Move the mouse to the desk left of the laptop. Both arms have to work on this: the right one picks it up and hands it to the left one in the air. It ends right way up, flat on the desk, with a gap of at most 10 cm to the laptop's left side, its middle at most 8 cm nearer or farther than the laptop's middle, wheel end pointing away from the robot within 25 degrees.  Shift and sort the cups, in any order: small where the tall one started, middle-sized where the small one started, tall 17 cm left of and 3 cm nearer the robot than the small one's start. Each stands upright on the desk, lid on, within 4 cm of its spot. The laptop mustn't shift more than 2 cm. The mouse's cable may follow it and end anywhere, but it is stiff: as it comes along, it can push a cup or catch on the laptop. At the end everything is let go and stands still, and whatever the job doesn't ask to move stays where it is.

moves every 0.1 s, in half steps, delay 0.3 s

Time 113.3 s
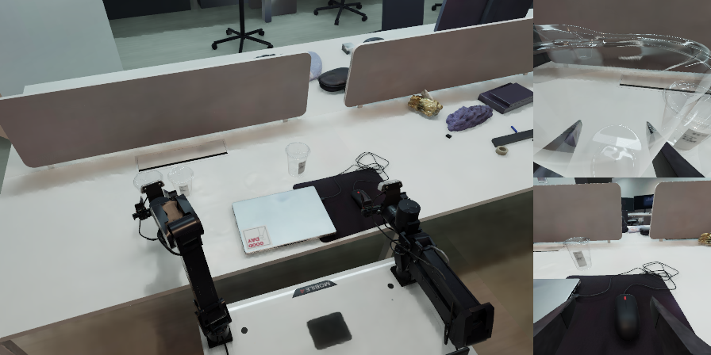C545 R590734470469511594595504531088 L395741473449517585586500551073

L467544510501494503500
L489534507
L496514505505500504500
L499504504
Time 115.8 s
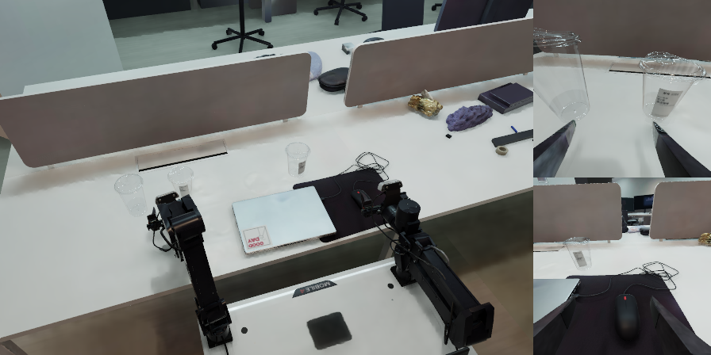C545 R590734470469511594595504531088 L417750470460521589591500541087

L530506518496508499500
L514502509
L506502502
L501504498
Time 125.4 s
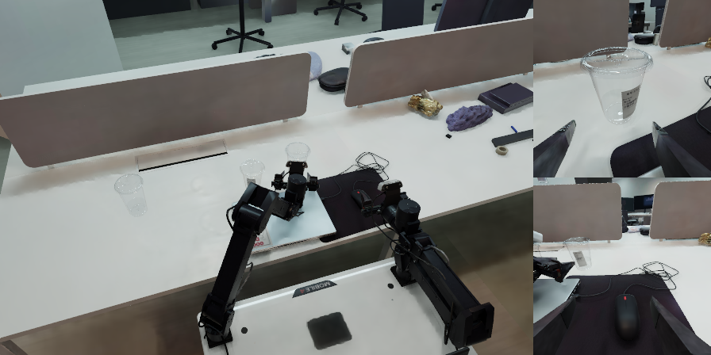C545 R590734470469511594595504531088 L528749507509523597600500491087

L499512497
L499512497
L499512497
L499508497
L499506497
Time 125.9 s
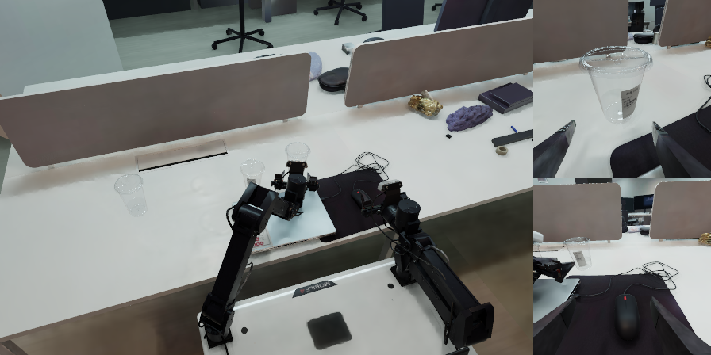C545 R590734470469511594595504531088 L528750507509523597600500491087

L498504499
hold
hold
L501504498
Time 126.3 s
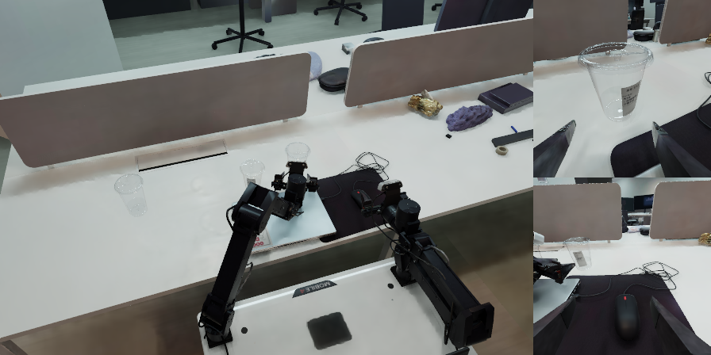C545 R590734470469511594595504531088 L527751507509525597600500491087

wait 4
L501506515
L502510530
L504510556
L503510573
L503506577
L503504573
L504500552
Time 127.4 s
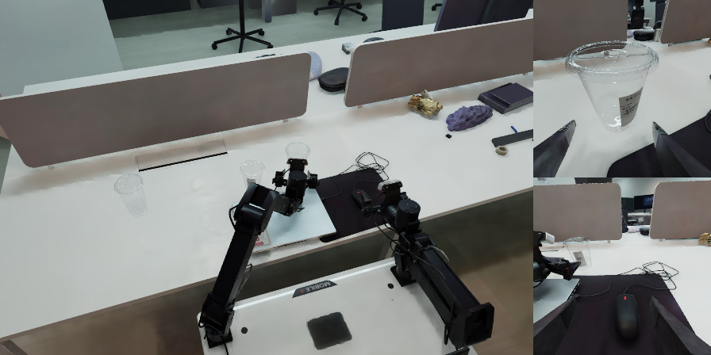C545 R590734470469511594595504531088 L529752516509524597600500491087

L503496535
L503496516499500502494
L502496507501500503494
L499498502502500501487
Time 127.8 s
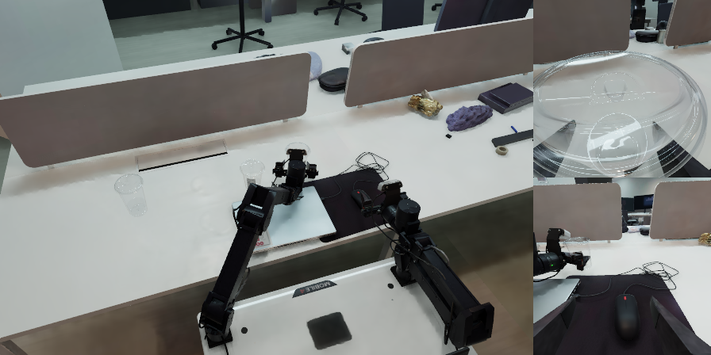C545 R590734470469511594595504531088 L529753527509525596600499491087

L499498502502500501487
L499496502502500501487
L497496501502498501487
L497496501502498501487
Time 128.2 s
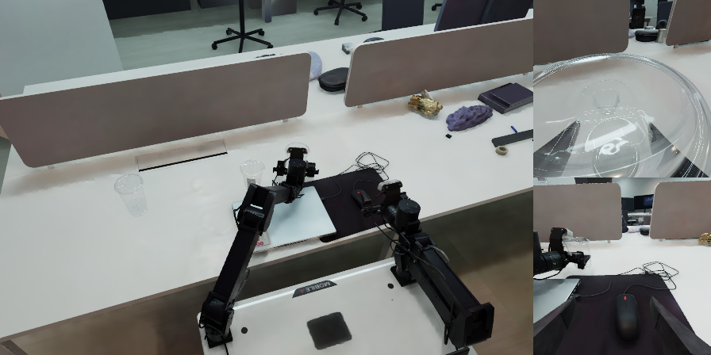C545 R590734470469511594595504531088 L529753528509525596600500491074

L497496501502498501494
L497496501502498501494
L497496501502498501494
L497496501502500501504
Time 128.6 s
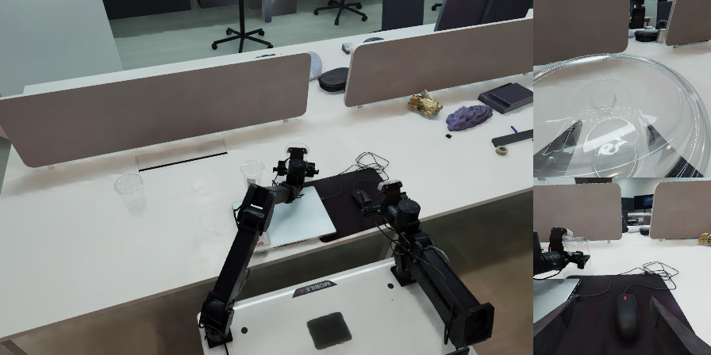C545 R590734470469511594595504531088 L529753528509525596600500491073

L497496501
L497496501
L499496502
L497496501
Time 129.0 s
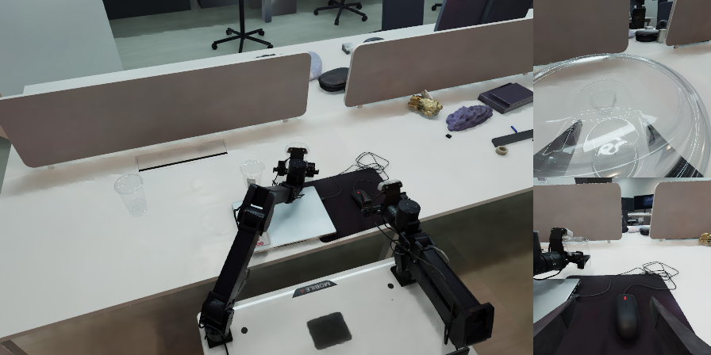C545 R590734470469511594595504531088 L529753528509525596600500491073

L499498502
hold
L497496501
L499496502
L499498502
L499498502
L499496502
L497480501
L497464501
L494440487500498500500
L489414475
L476420439505494497500
L465446404506492496500
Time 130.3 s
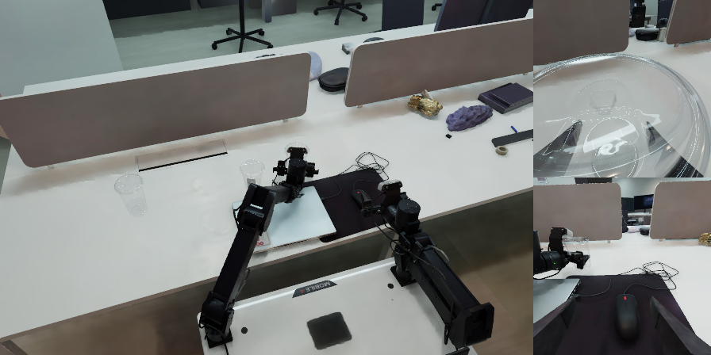C545 R590734470469511594595504531088 L528752527508528596600501491073

L457472382506488496500
L456474380508488494500
L452466380511488493500
L450466380511488493500
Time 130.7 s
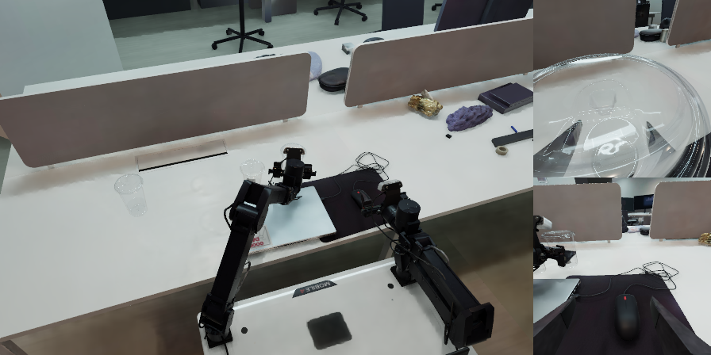C545 R590734470469511594595504531088 L522745509504529596600503495073

L435470387510486495500
L424476394508486494500
L400478420508484494500
L383480439508484494500
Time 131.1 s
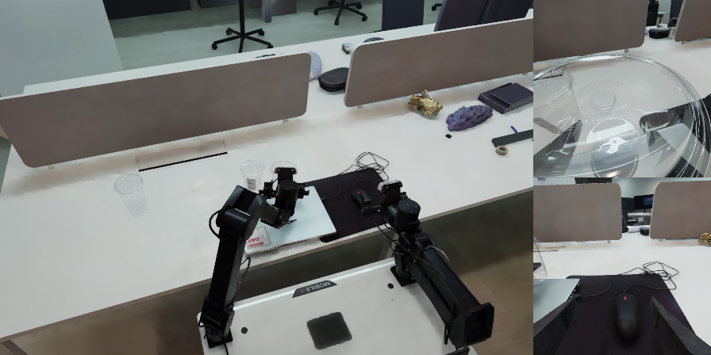C545 R590734470469511594595504531088 L512743485498528596600503502073

L368482472506484496500
L368484496506488496500
L370486515505492497500
L373490525504494499500
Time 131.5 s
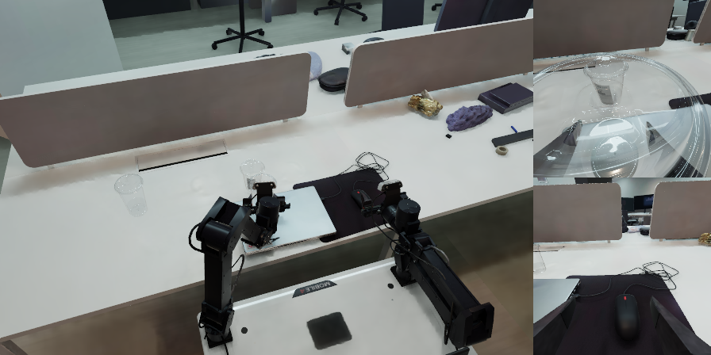C545 R590734470469511594595504531088 L489742471487526596599501513073

L378490537504494499500
L380490544504494499500
L382492555504496499500
L383494560504496501500
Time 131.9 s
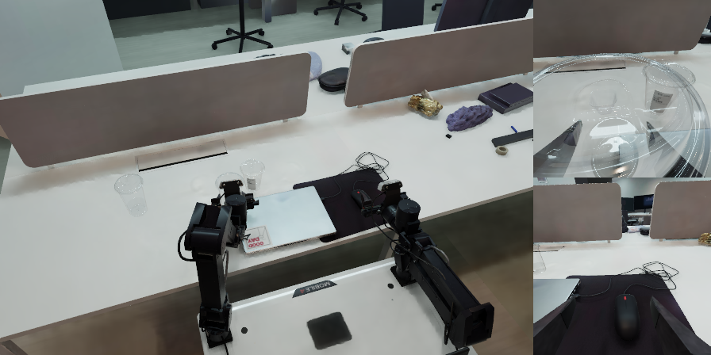C545 R590734470469511594595504531088 L462742475479526594598500522073

L387498565502496501500
L390500569502494501500
L405508563502496501500
L420516555502496501500
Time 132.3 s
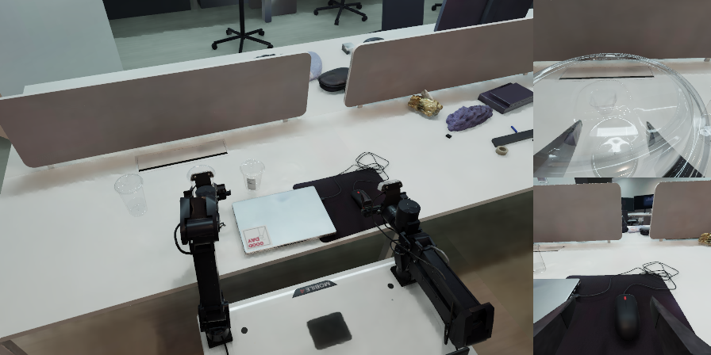C545 R590734470469511594595504531088 L437742486472525593596500529073

L452534536
L476544521
L496534513
L501514511506504500500
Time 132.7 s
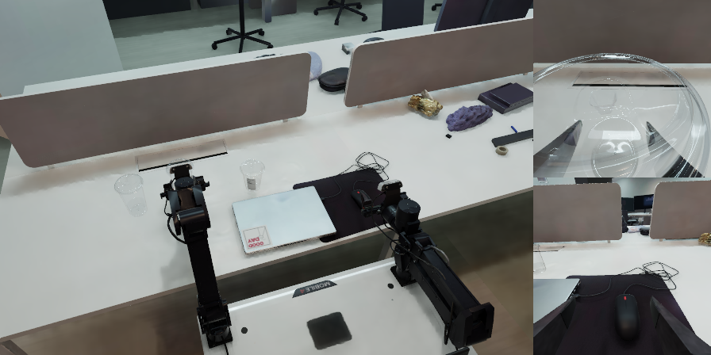C545 R590734470469511594595504531088 L420747495467526591594500534073

L502500507
L501498504
hold
hold
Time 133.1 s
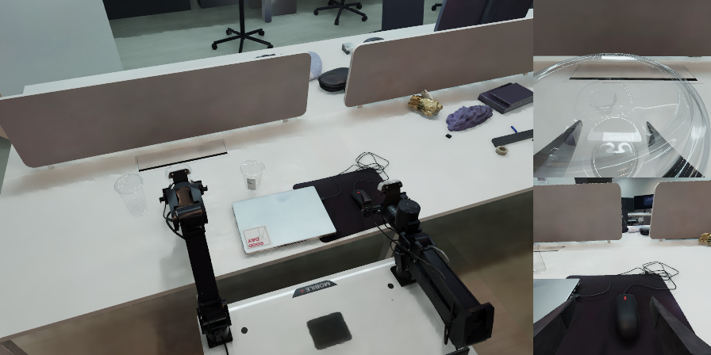C545 R590734470469511594595504531088 L419753497468525591594500533073

hold
hold
hold
hold
hold
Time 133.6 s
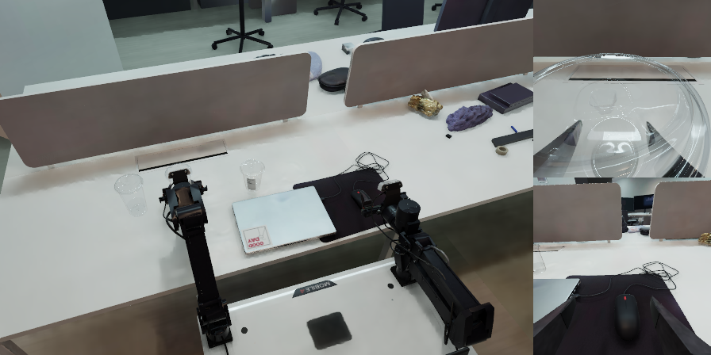C545 R590734470469511594595504531088 L419753497469525592595500532073

R499500504492500497500 L503498499500500500515
R499502508485500495500 L503498499500500500515
R499498515476498490500 L501500496500500500510
R497500520468498487500 L501500496
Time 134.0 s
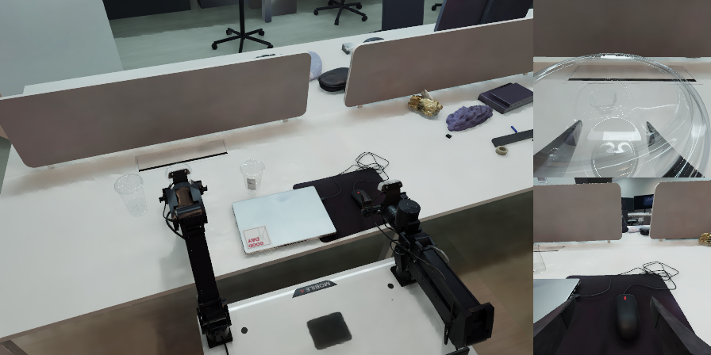C545 R590734470469514594595504530088 L419753497469525592595500532077

R495500526457496483500 L508500482
R497504528448496480500 L513498467
R497506528442496478500 L519494445
R495512526438496477500 L524490430
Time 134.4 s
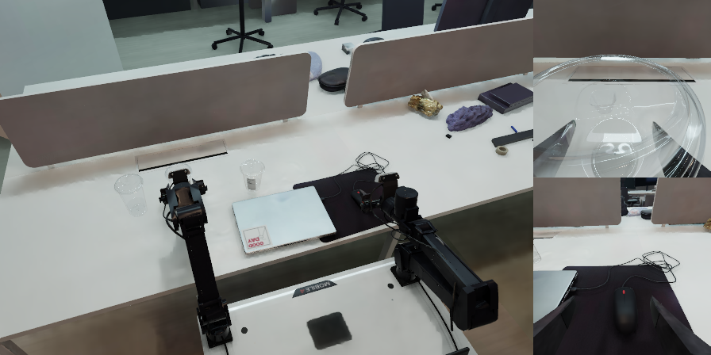C545 R590734474471535589595503530088 L420753496469525592595500532087

R498516525436496476500 L541488415
R499518521434496476500 L555484405499504502500
R501520517434496476500 L586476421495510503500
R503522516434496476500 L608474442491514501500
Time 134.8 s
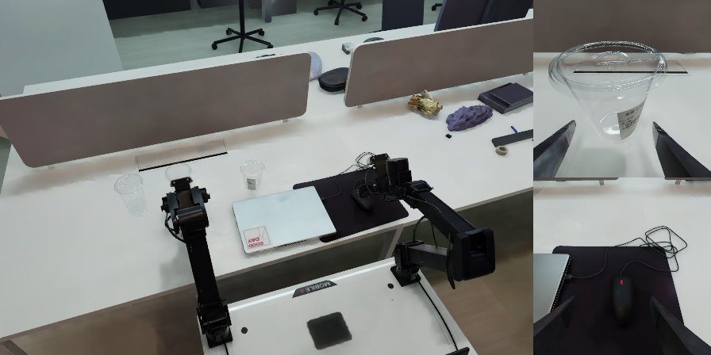C545 R588734481476570567595502531088 L425753482469525592595500532087

R504528512434496476500 L629478463487520502500
R504530508432498475500 L628488471483520501500
R504534501436498476500 L627490475480518502500
R504536495440498478500 L627492475478518501500
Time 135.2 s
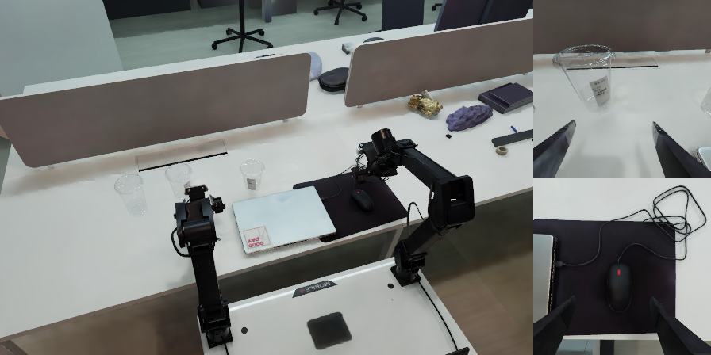C545 R588737488488594533595501532088 L446746471479527594598501521087

R505534491451498481500 L625492475478518501500
R506532487458500486500 L625490475478518501500
R504520487470500490500 L625488475480518502500
R504514487477500492500 L625488475480518504500
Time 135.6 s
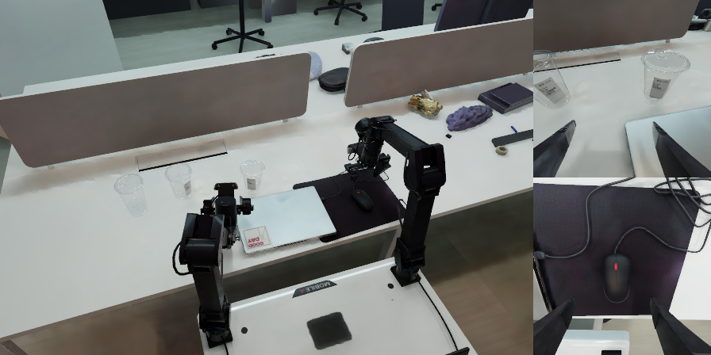C545 R587744491501600498594500533088 L472741468494535593600503505087

R504504487487500496500 L622486476480516504500
R504498489493500496500 L620486475480516504500
R503494491 L620488475480518504500
R503496491 L620490475479518506500
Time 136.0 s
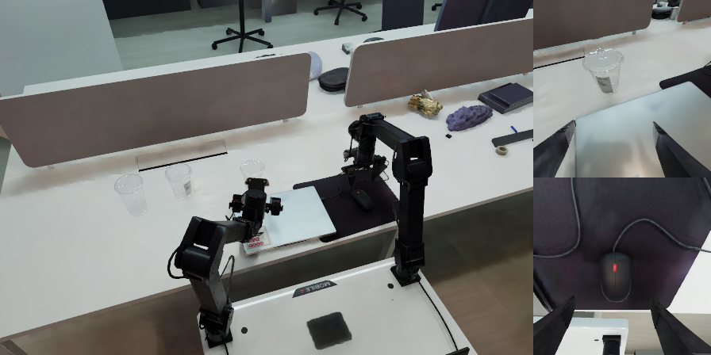C545 R587748491505599485594501533088 L499736464508544589599503489087

R506498489 L620488475481518506500
R506498489 L620488475482518504500
R504498489 L609490478484516505500
R504498489 L600490479485516506500
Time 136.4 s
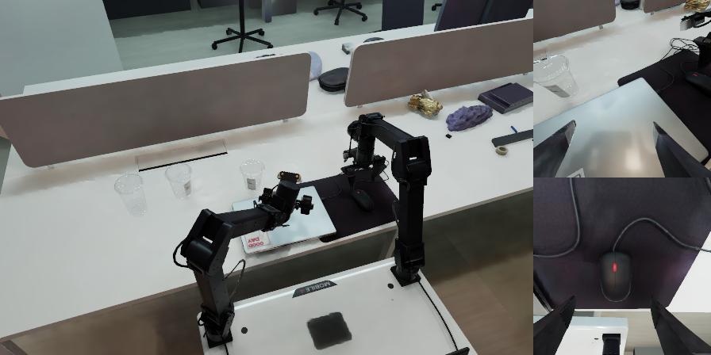C545 R587748491505599485594500534088 L525731461521553582597502474087

R504498489 L578494482487512506500
R504498489 L563498483487510506500
R504498489 L542502489490506505500
R505498491 L527504490492504504500
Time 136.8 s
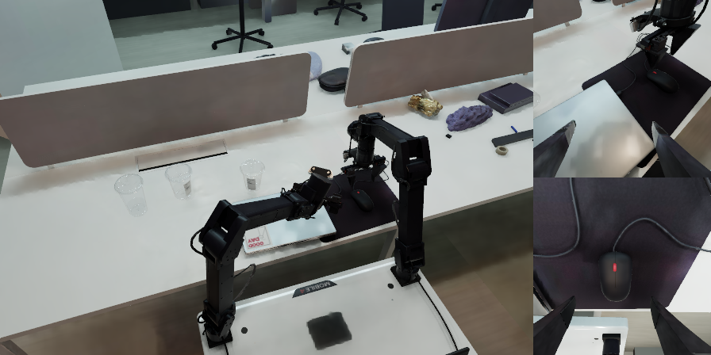C545 R587748491505599485594500534088 L547727458530559575593500463087

R502498494 L509506492494502504500
L500506494
L497506497
L497506497
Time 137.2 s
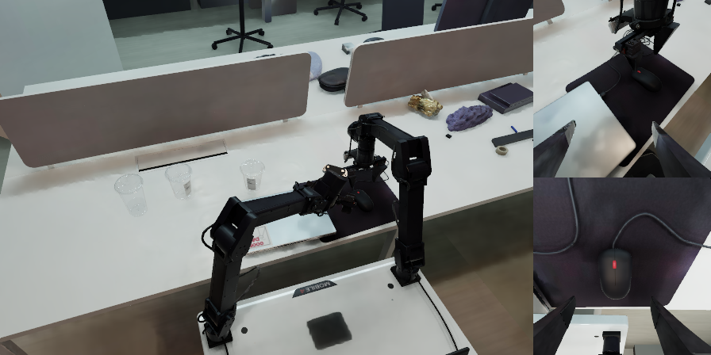C545 R588748490506598484594500533088 L553726457532562572591499459087

L497504497
L495506496
L495506496
L497506497
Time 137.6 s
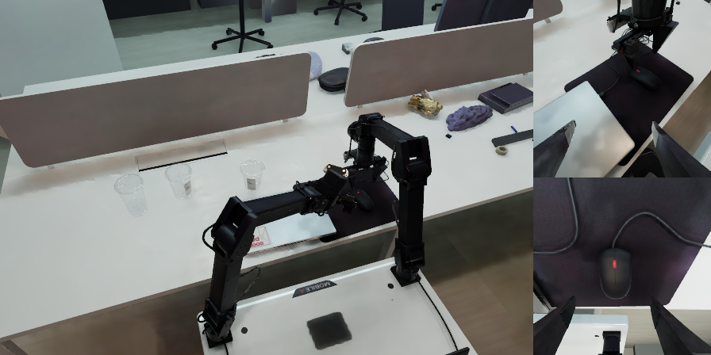C545 R588748489506598483594500533088 L554726457532562571591499459087

L495506496
L495506496
L497506497
L495504496
L495504496
R502510501 L495504496
R502522501498500499500 L495506496
R499534504496502499500 L495504496
R499546504494502498500 L497504497
R499554504492502497500 L497504497
R499554504492500497500 L497502497
R499548504 L497502497
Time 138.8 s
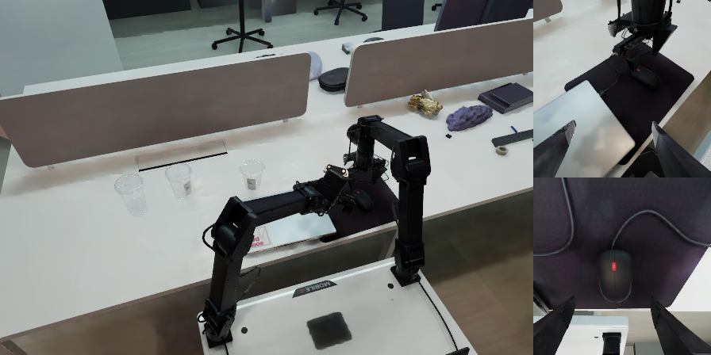C545 R588753489507598481595500533088 L553726457532563571591499459087

R499542504496500499500 L497502497
R501530504
R499524502496500499500 L497502497
R499514502498500499460
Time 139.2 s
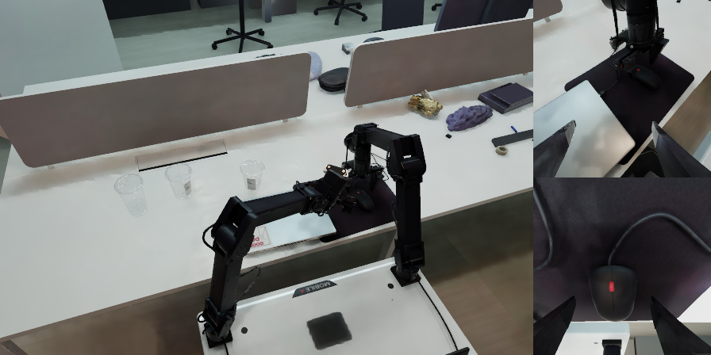C545 R588761489508597477595500532088 L553727457532563571591499459087

R499508502498500499460
R499504502500500500460
R499504502500500500460
R501504503500500500460
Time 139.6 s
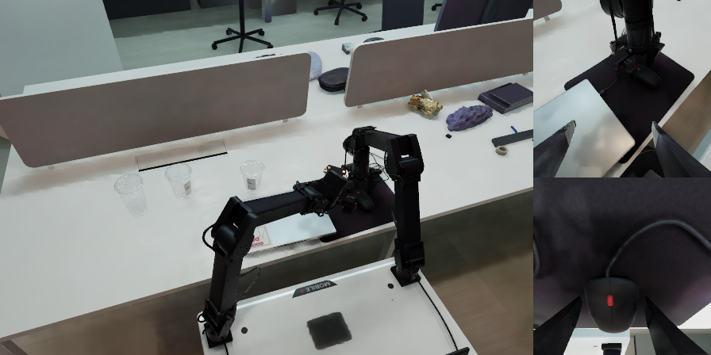C545 R588764489509597475595500532056 L553727456532563571591500459087

R499504502500500500460
R499504502
R499504502
R499504502
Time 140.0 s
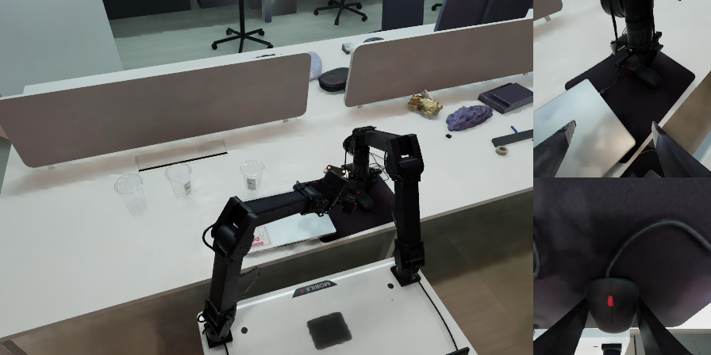C545 R588764489509597475595500532057 L553727456531563571591500459087

R499504502
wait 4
R499488502
R500472500
R496444494499506502490
R492422487497510501490
R468410476497530501490
R448414466497546503490
R432434456495560503490
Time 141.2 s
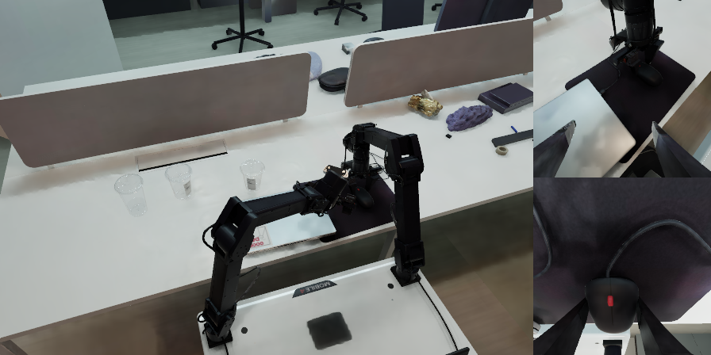C545 R587757490508597476595499530057 L553727456531563571591500459087

R431450455497566503490
R433466461497564503490
R438472466497560503490
R450480473497550503490
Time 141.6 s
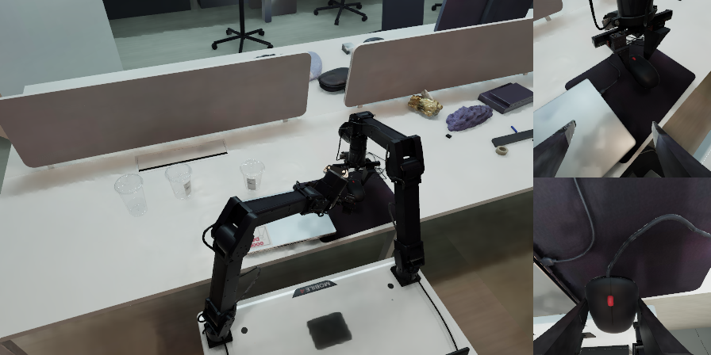C545 R576746485500597475600500499057 L553727456531563571591500459087

R460480476499542504490
R472482482499530502490
R481486487499520502490
R490490492499512502490
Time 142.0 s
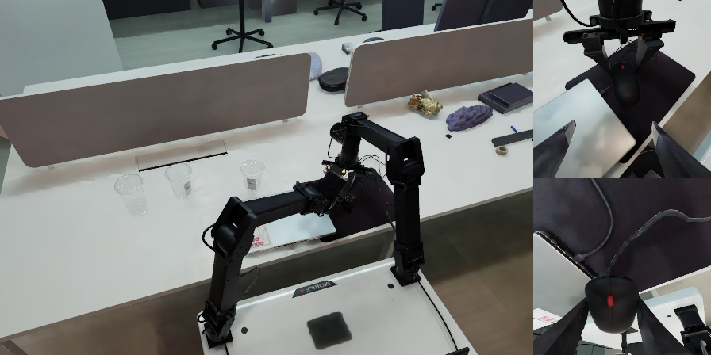C545 R566743480492597476595500468057 L553727456531563571591500459087

R494490494499506504490
R498488493
R498488493
R498490493
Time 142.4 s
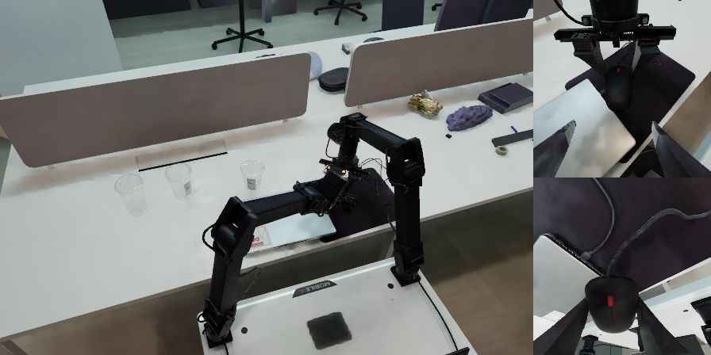C545 R564742479490597477592500460057 L553727456531563571591500459087

R498490493
R498490493
R498490493
R500490494
R500490494
R499492496
R499494496
R499494496
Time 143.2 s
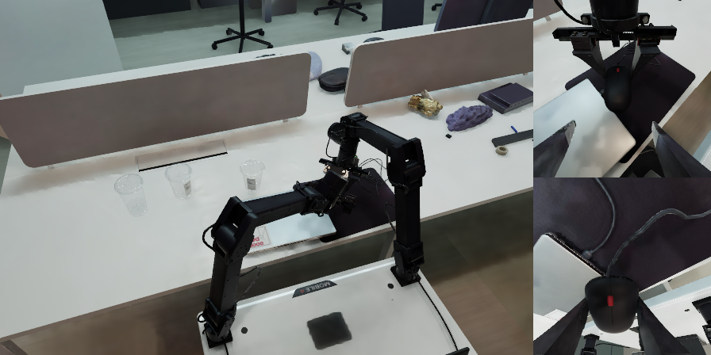C545 R563742479489597477592501460057 L553727456531563571591500459087

R499494496
R499492496
R499494496
R499496497
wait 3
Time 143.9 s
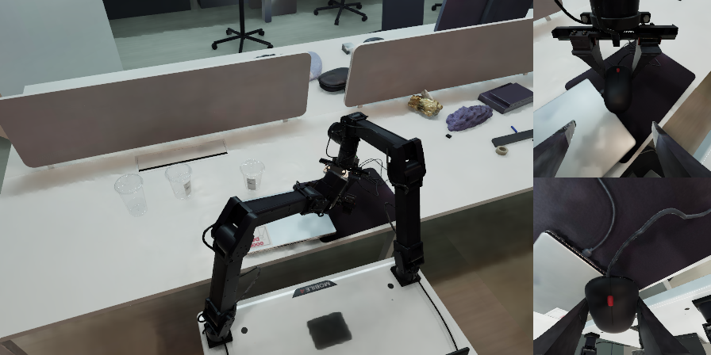C545 R563741479488596476591501460057 L553727457531563571591500460087

hold
L503508509
L506518519
L514530532501498498500
L520538541
L524540548
L525540551
L525534544
L523528537
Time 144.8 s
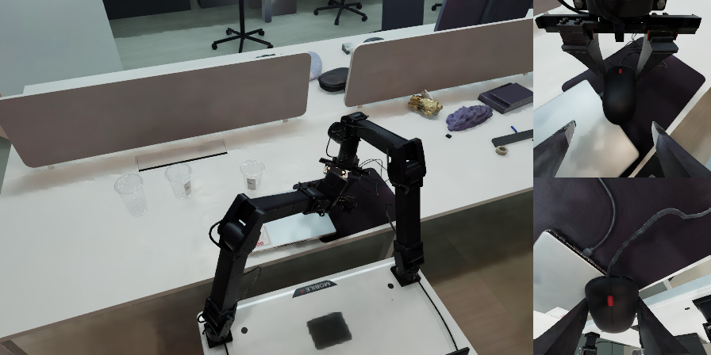C545 R563741478488596476591501460057 L555734463530564571592500462087

L518518527
L512514521
L509506511500502500460
L508502507500502500460
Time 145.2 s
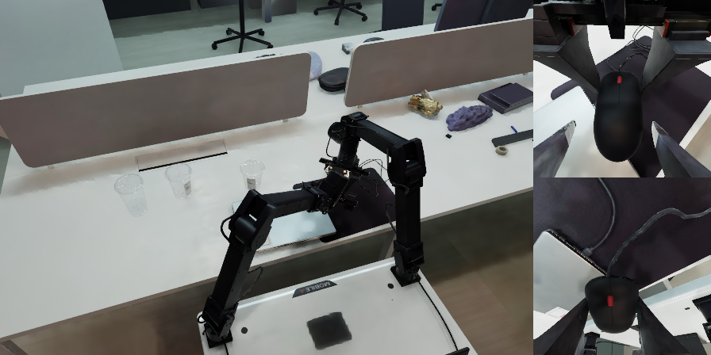C545 R563741478488596476591501460057 L558740470530564571592500462087

L506502502500502500460
R504500499 L501502504502500501460
R504500499 L499502504502498501460
L498502506502498501460
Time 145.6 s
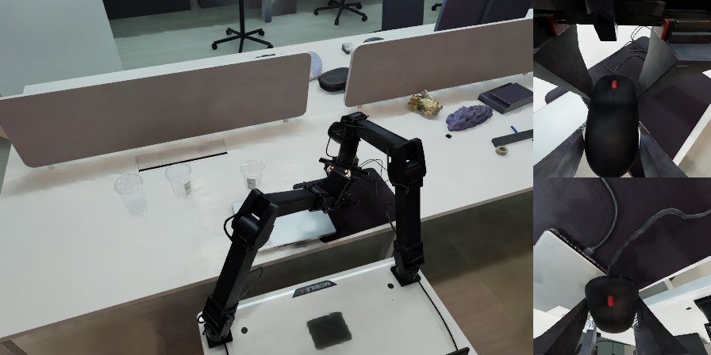C545 R563741478487596476591502459057 L559741471531564571592499461055

L498502506
L498502506
L498502506
L498502506
L498504506
L496502505
L496502505
L496502505
L496502505
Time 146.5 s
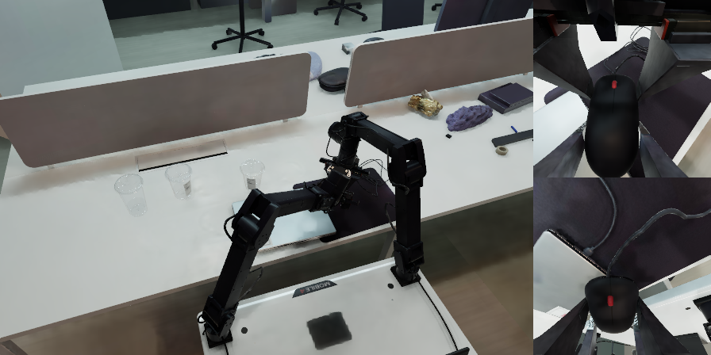C545 R563741478488596476591502459057 L560741471531563571592499461055

L496502505
L496502505
L496502505
L497502503
L497502503
L497502503
L496502501
L496500501
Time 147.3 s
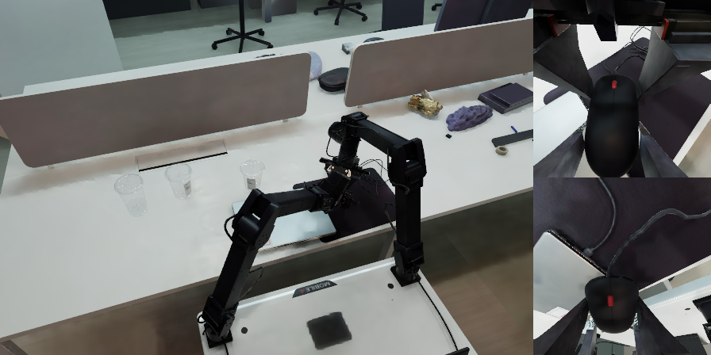C545 R563741479488597477591502460057 L560741471531563571592499461055

L496500501
L495502503
L496502501
L496500501
R501500498498500499532 L496502501
R501500498498500499532 L496502501
R499500502500500500526
R495502515506500502507 L503498497
R494504517508500503500 L508498496
R494504517508500503500 L508498496
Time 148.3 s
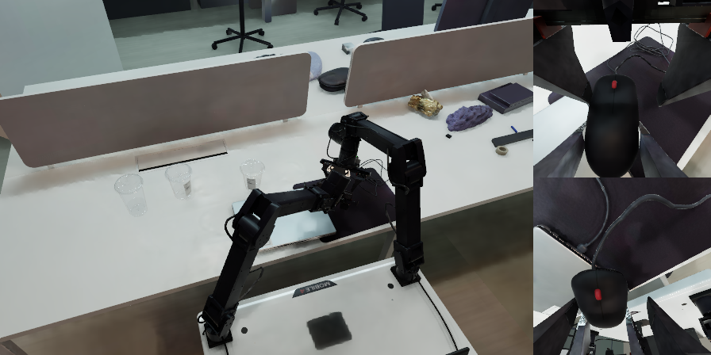C545 R564740476490596473591499459086 L558742472528563572593501463055

R494504517507500504500 L508496496
R497494527509498503500 L508496496
R502482537515498501500 L508498496
R512462551520498498500 L508496496
R524452559523498495500 L508496496
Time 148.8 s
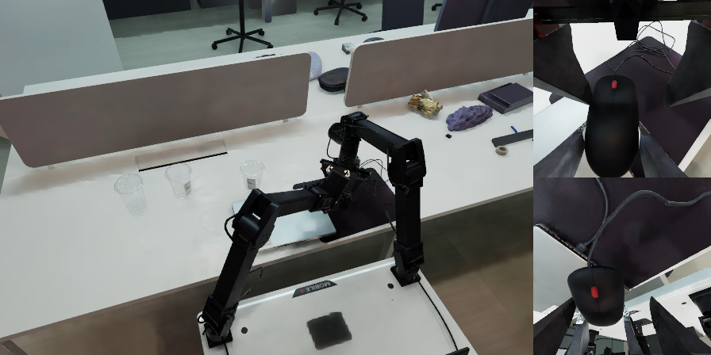C545 R564740477490596474591499459087 L558742472528563572593502463055

R559450551530492491500 L508496496
R588454540537488489500 L508496496
R615462522541482491500 L508496496
R626474509543476491500 L508496496
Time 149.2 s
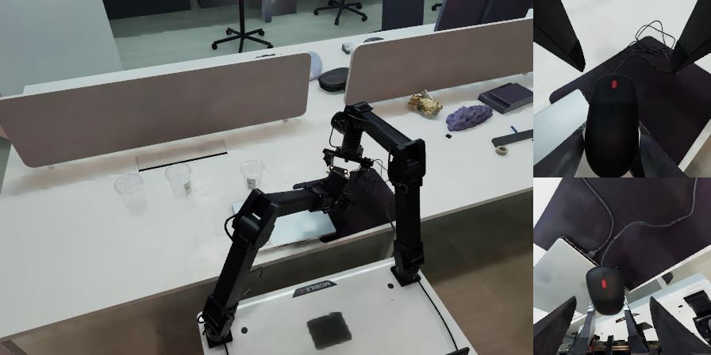C545 R569731483493599485592500460087 L558742472528563572593502463055

R631480506543474491500 L505480497
R630480510546472490500 L503464497503502497490
R618480512544474489500 L499434496506502496490
R607480513539474490500 L499410497511502493490
